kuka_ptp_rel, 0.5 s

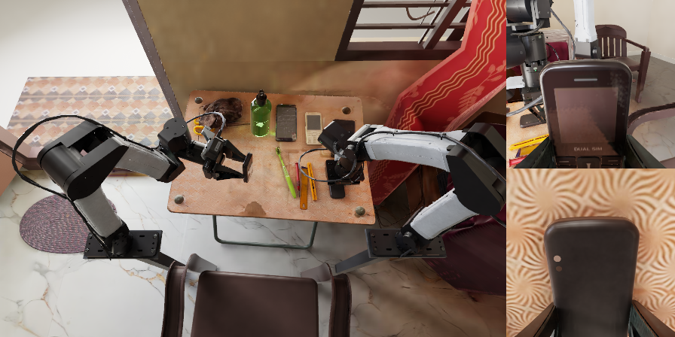R joints 42 94 48 -45 0 42, 187 -231 16, 0 0 -100, 0 -100 0, 45. L joints -40 103 32 70 70 1, 166 54 171, -34 -94 -1, -94 34 1, 45. Camera -151 22 843, 42 1 -91, 0 -100 -1

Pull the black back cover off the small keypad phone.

R: PTP_REL {A1 -0.10, A2 -0.02, A3 0.02, A4 0.25, A5 -0.03, A6 -0.05}
R: GRIP(57.1)
L: GRIP(33.6)
